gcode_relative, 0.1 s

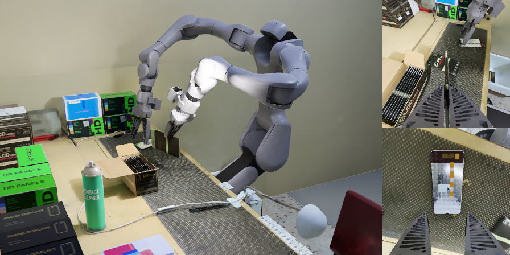R 518 -329 45, 19 8 -98, -40 91 0, 88. L 472 18 182, 24 -52 -82, -90 -43 0, 8. Camera 950 1628 829, -32 -88 -34, -94 34 0

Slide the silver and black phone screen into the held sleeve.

T1 G91 G1 X0.3 Y-0.7 Z-2.1 A0.0 B0.0 C0.0 S89.4
T2 G91 G1 X0.0 Y0.0 Z0.0 A0.0 B0.0 C0.0 S2.1
